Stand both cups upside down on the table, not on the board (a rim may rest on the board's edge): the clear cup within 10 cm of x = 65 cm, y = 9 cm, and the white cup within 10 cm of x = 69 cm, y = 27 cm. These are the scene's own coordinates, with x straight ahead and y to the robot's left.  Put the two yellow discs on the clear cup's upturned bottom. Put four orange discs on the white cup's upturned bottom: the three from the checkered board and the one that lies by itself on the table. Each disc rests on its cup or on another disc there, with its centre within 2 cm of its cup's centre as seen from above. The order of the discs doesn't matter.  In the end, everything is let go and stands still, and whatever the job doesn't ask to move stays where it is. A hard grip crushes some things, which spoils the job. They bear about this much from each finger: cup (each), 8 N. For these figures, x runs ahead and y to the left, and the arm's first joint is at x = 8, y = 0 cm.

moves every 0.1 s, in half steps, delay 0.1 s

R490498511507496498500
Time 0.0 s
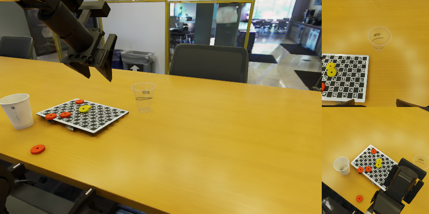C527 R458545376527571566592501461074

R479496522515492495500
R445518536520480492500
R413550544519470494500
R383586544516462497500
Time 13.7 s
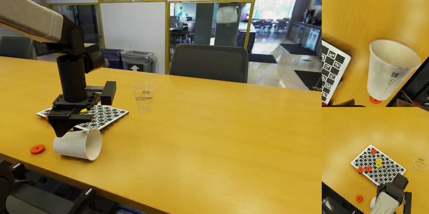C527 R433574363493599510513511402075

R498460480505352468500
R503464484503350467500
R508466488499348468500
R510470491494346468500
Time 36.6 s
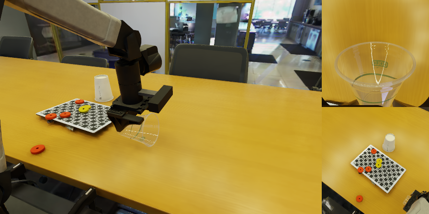C527 R474579370507599513457515411059

R485536463485516507500
R484536467487508508500
R485526471489504507500
R485516476492502506500
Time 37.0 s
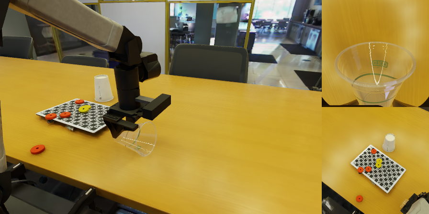C527 R473582367504600505449507414059

R485510476492502504500
R487510476492502504500
R487510476493502502500
R487508476493502502500
R487508476492502504500
R488506479495502502500
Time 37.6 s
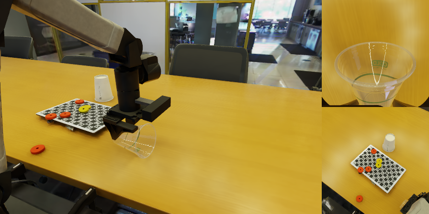C527 R472583366503600504449505414059

R489504483
R492500487
R500494494
R501490498
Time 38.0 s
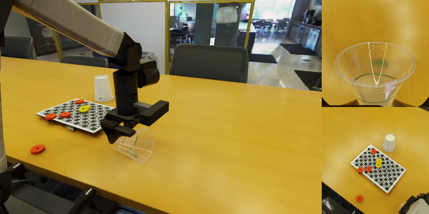C527 R471585364502600501449502414059

R501490498
R500490500
R500494500
R499498497
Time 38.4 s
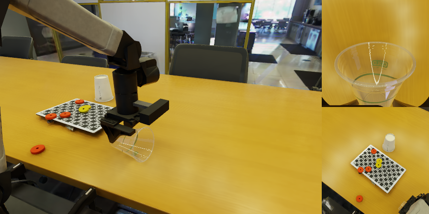C527 R471584364503600502448503414059

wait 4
R499502502
hold
R501506503
R501508503
R501510503
R503510503
R503508503
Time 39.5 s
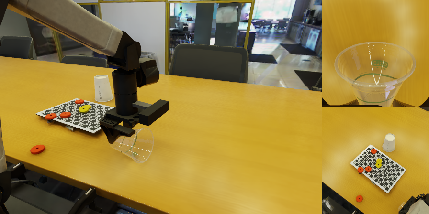C527 R471584364502600501448502415059

R504508506
R506506506503500499515
R507506509503500499515
R507504509503500499508
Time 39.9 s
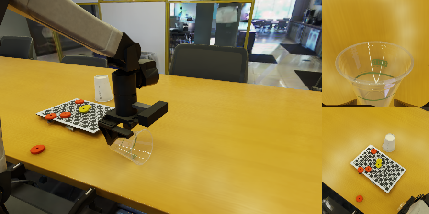C527 R470585363502600501448501415071

R507504509
R507504509
R506504506
R506492506
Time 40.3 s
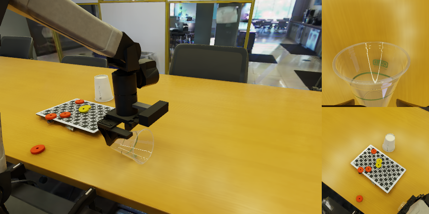C527 R471585364502600501448502415074

R504482506503500499500
R501460504
R499438502505498498500
R496420501504482495500
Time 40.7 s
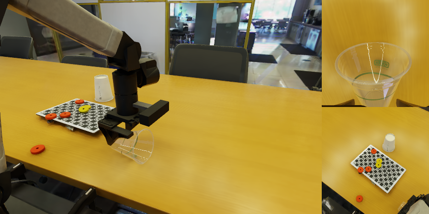C527 R471584364503600502448503415074

R491410497503464492500
R487416495498428487500
R484430492494400481500
R480450491487372476500
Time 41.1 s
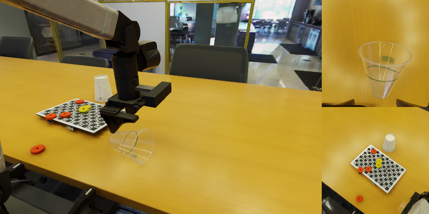C527 R473574365508600506463509408074

R480460491483356475500
R484466490479348476500
R493468491475344474500
R496474492470344477500
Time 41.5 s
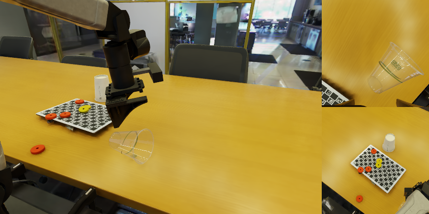C527 R469571365513599508528504404074

R498476493467342480500
R502478494462344482500
R503482492457344485500
R503486492451344489500
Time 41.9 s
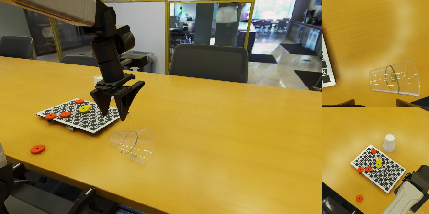C527 R467569364517598507585489449074

R503490492446344492500
R501498492438346495500
R500504489433346498500
R499514491432356502500
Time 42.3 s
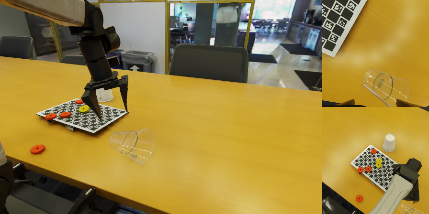C527 R468567364520598501596481522074

R499522491434366502500
R503534492446396502500
R505544493457422502500
R508542490470452502500
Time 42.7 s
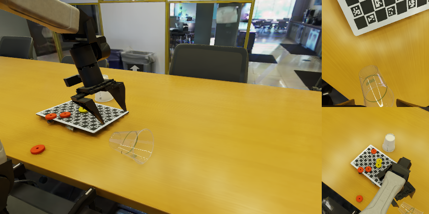C527 R469570364522597489567493574074

R507538492480470502500
R504524495487482500500
R500514494489486500500
R499508497490490499500
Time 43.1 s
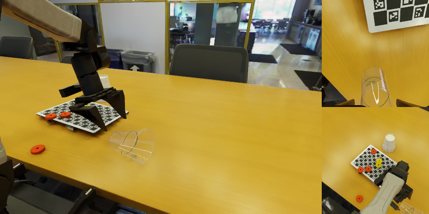C527 R470574363523596484556500583074

R498508495492492499500
R498508495492492499500
R498510495491494501500
R498508495491494501500
R497508497492494499500
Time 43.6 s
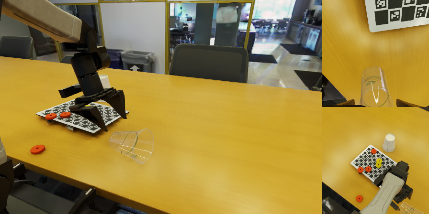C527 R470574363523596484555501584074

R498508495492494499500
R498506495494496500500
R497504497
R496502499
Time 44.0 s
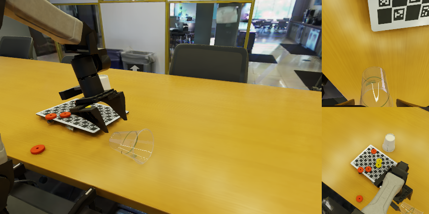C527 R471575362524595482554503584074

R496500499
R496500499
hold
hold
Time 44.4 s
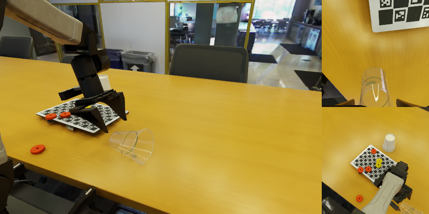C527 R470575362524595481553503585074

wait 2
R500506500500498500500
R501512504502496501500
R501522503
R502528505504494499500
R504528508504494499500
R505524510507496498500
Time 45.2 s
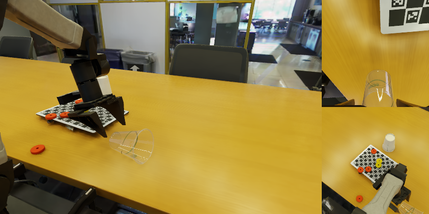C527 R470578360523595479551507586074

R507512517509498499500
R507506517510498497500
R507502517510500497500
R505502517507500498500
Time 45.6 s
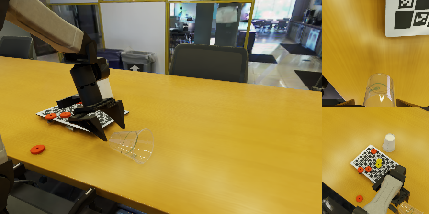C527 R470580360523595479550507586074

R505502515507500498500
R505500515507500498500
R507504515507500498500
R508510513507500498500
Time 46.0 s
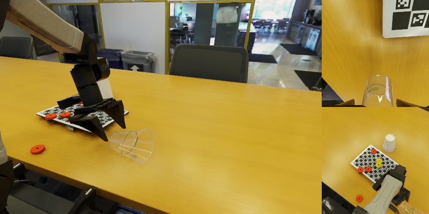C527 R470581361523595480550506587074

R510522508505500498500
R514534503
R515542495
R517544493
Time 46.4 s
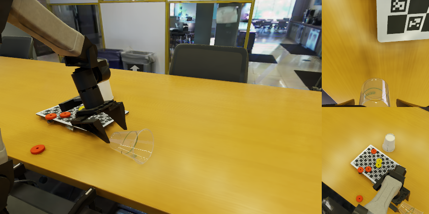C527 R470584362524595482549504587074

R515532493
R517522493
R514510496
R513504498
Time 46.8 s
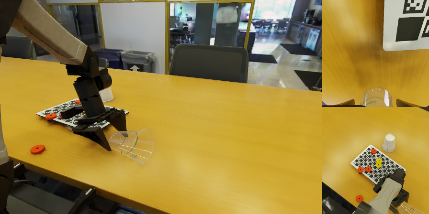C527 R471589361524595482548504588074

R511502498
R510502495
R509502493
R509502493
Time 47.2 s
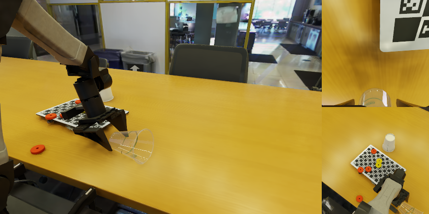C527 R471589361525595483548503588074

R507500492
R504500495
hold
hold
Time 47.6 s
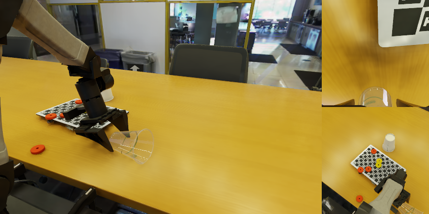C527 R472590361525595483549503587074

hold
R501500498497500501485
R501500498497500501485
hold
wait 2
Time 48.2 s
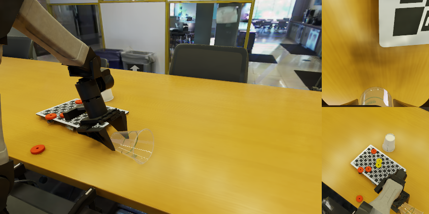C527 R473590360525595482549503587061

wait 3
R501486504504500499500
R503474510511500498500
R506452536530506492500
R509430565550512486500
R513402608581526480500
R517384652608538476500
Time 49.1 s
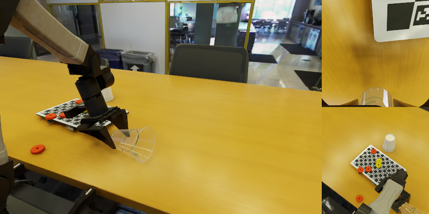C527 R473587362527596487551497586061

R515378681627546483500
R507380697636550492500
R495392702637548508500
R490400706638544518500
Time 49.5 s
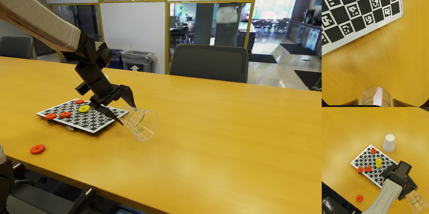C527 R477577381538589525566455561061

R484396709640540530500
R479396711641534539500
R474404709639526551500
R471404704638520559500
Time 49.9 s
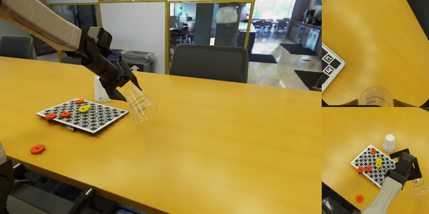C527 R478570402542570558578439517061

R466410694634512566500
R464410682632504570500
R466426651614498561500
R467440624598492553500
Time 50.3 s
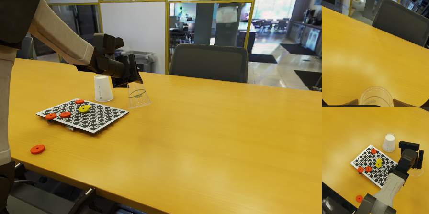C527 R476570430536537586592469475061

R472460581570492537500
R478474552551492524500
R482472532536492513500
R483480519525492509500
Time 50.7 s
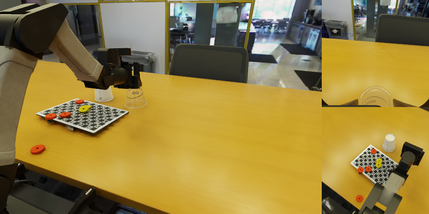C527 R474574441531520593595493469061

R479486512517492506500
R476490509511492506500
R477490507509492505500
R477492505509494505500
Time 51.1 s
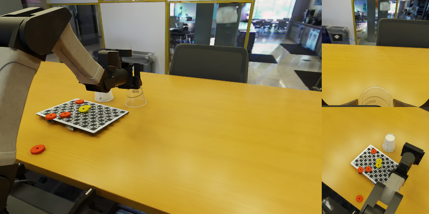C527 R474574442531516594595496469061

R477492505509494505500
R477492505509494505500
R477492505507494505500
R477494505507494505500
R480494504507494505500
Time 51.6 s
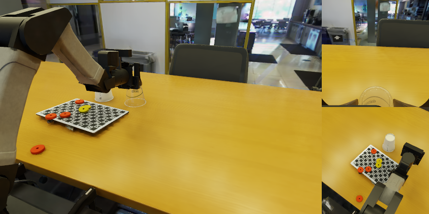C527 R474574442531515594595497469061

R486492504505494504500
R489492502
R492492504
R495494502
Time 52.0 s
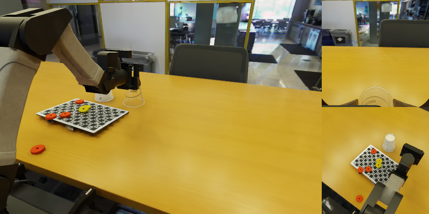C527 R472574443528514595596500471061

R497494501
R498494499
R498496499
R500496500
hold
R498496499
R498496499
R500496500
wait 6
R500498500
R500500500
R500504500
R500508500
R500510500
R500512500
R500512500
R500512500
R500512500501500498513
R500512500501500498513
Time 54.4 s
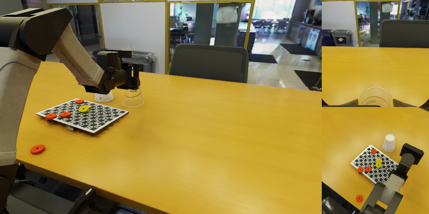C527 R472574443528513595596500472064

R500512500500500500508
R502512501
R502516501
R501516498
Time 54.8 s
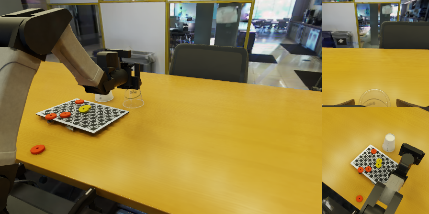C527 R472573443528512595596500472074

R501494498501500498500
R501468498505500498500
R498438499510500495500
R495414496513498494500
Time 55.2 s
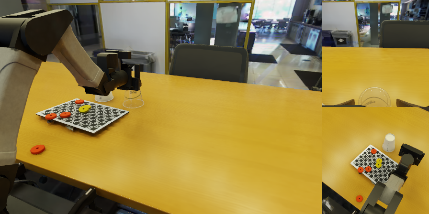C527 R472574443528513595596500472074

R472400484509496493500
R451390470505492493500
R419414448493486495485
R398450433482482498485
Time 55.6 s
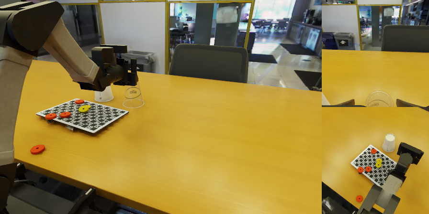C527 R467566440526510596597499474069

R385500417469480504500
R377536408461478510505
R377554404456476512500
R376558400457476513500
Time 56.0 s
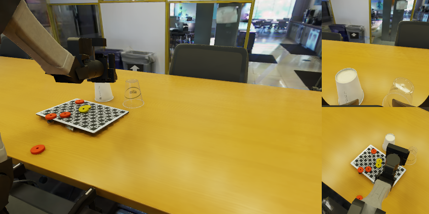C527 R448565429514521597599498486059

R388550404462476512500
R396542409466478513500
R425526429475484512500
R449512446482490509500
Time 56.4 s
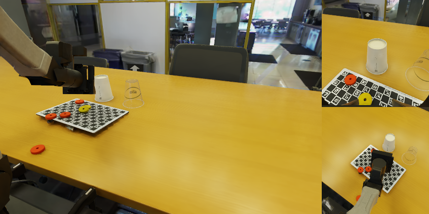C527 R430574415499540592600501500059

R474508465487496506500
R489510477490500505500
R497502484492502506500
R498500487494502504500
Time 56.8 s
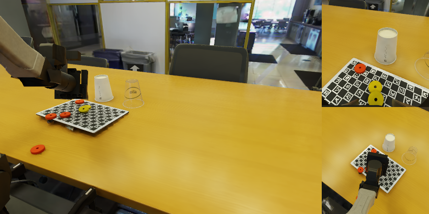C527 R425577411495545589600503504059

R498498487494502504500
R498496487494502504500
R498496487494502504500
R500496489
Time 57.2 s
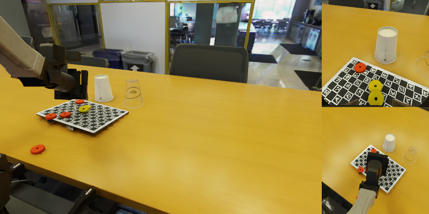C527 R425577411495546589600503504059

R499492491
R499486496
R500484500
R501486503
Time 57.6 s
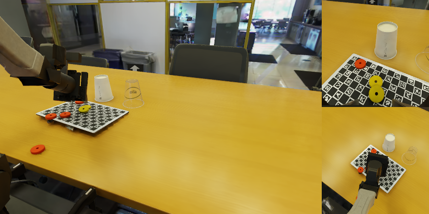C527 R425578409495548587600505503059

R501494504
R501496504
R501496504
R501496504
R501496504
R501496504
R501496504
R501496504
R501496504
R501496504
R501496503
R501496503
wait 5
